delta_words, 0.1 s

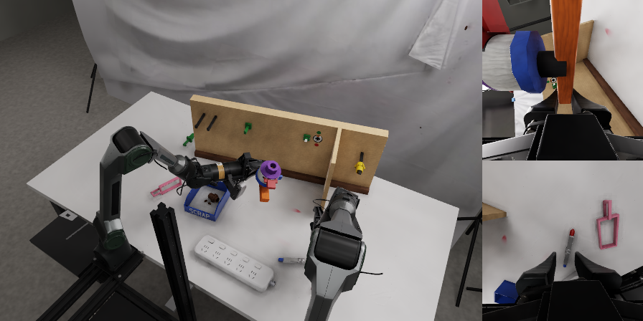R 220 932 596, -16 99 7, 10 9 -99, 34. L 65 846 829, 93 15 33, -23 95 22, 22. Camera 1018, 0 70 71, 100 0 0

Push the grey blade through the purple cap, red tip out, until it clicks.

R right 10 down 23 near 10 tipnear 6 cw 9 tipleft 4 close 1 L right 0 close 22
